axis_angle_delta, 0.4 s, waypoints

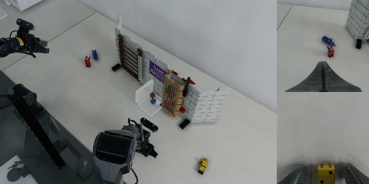R 228 -192 15, 26 3 -97, 9 -100 0, 53. L 185 352 289, 78 23 -58, 28 -96 -1, 0. Camera -108 -512 1010, 43 43 -79, 70 -71 -1

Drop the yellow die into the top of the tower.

right position: 0.0 0.0 0.0; rotation: -0.64 0.77 -0.02 0.2; gripper: 0.0
left rotation: -0.45 0.17 -0.88 0.1
